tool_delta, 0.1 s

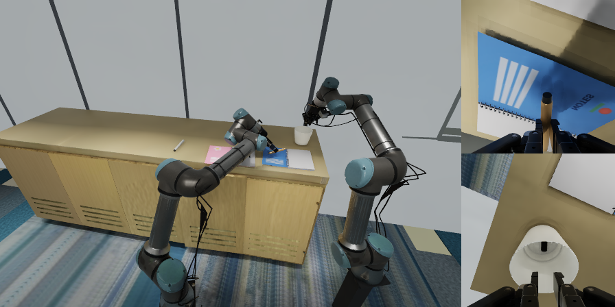R 481 568 1291, -10 91 41, -97 0 -24, 22. L 263 665 1134, 70 72 3, -19 14 97, 12. Camera 719, 0 52 85, 100 -1 0

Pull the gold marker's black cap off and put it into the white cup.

R500500500500500500501 L452473578474514481488
